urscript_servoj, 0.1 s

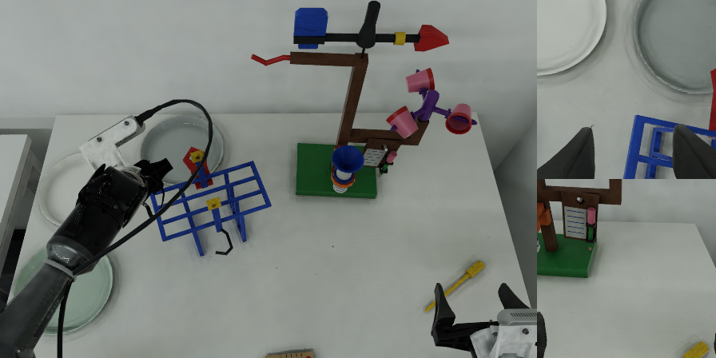R joints -4 14 -14 10 23 -11, 190 -295 212, 94 -2 -34, -1 -100 2, 87. L joints -21 88 -73 22 54 -65, 378 228 209, 52 16 -84, 52 -84 16, 39. Camera -12 5 912, 50 0 -87, 0 -100 0
servoj([-0.0708, 0.2422, -0.2387, 0.1815, 0.4091, -0.1951]) # right
rq_move(4) # right
servoj([-0.3706, 1.5284, -1.2779, 0.3857, 0.9444, -1.1378]) # left
rq_move(144) # left

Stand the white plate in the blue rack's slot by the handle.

rq_move(1) # right
servoj([-0.2740, 1.5422, -1.2221, 0.2952, 0.8517, -1.0749]) # left
rq_move(143) # left
